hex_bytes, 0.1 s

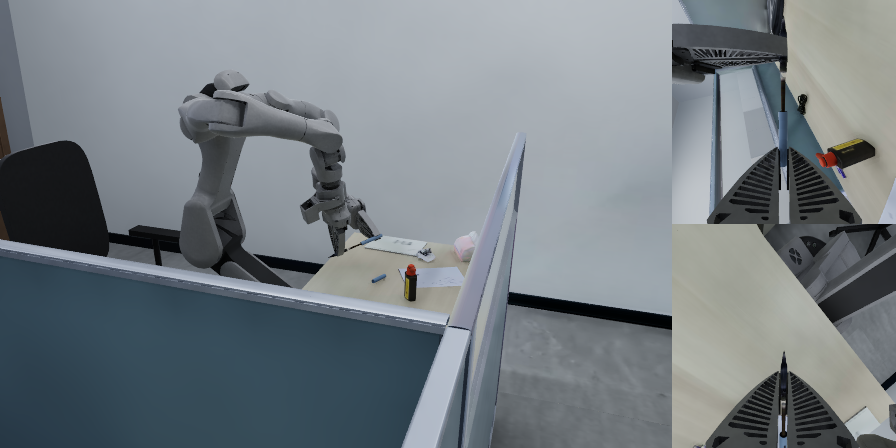R 8 695 1665, 10 96 27, -44 -20 87, 8. L 125 670 1732, 45 20 -87, 12 95 28, 9. Camera 869, 0 34 94, 100 0 0

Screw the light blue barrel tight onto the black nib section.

800800800800800800FFF80C803805800800800FFF
